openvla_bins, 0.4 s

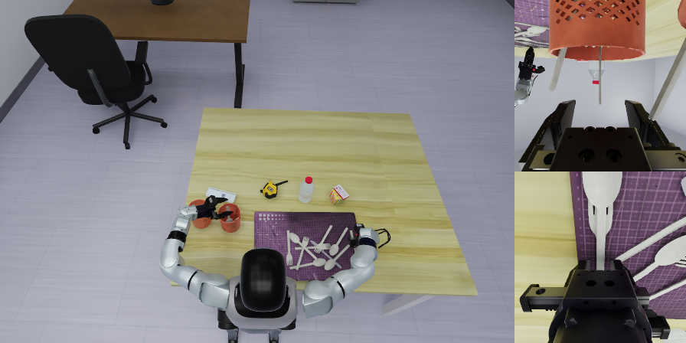R 410 306 1211, -1 36 93, -100 3 -2, 26. L -116 137 1149, 87 -12 48, -40 -75 53, 55. Camera 1184, 1 -57 -82

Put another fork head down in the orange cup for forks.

128 136 127 128 128 128 87 128 128 128 128 128 128 179
